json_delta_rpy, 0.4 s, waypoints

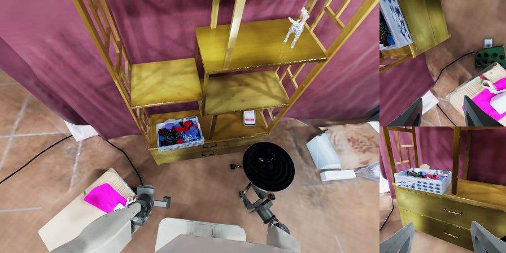R 338 -196 146, 79 62 -1, 62 -79 0, 63. L 272 266 223, 50 8 -86, -87 3 -50, 45. Base. Head 6 62. Camera 155 65 1099, 47 5 -88, 10 -99 0

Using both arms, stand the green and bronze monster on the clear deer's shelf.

{"right": {"position": {"x": -0.2, "y": -0.1, "z": -0.1}, "rotation": {"roll": 0.0, "pitch": 0.1, "yaw": -0.1}, "grip": 0.71}, "left": {"grip": 0.52}, "base": {"forward": 19.9, "left": 3.0, "turn_left": -1.0}, "head": {"pan": 0.0, "tilt": 0.1}}
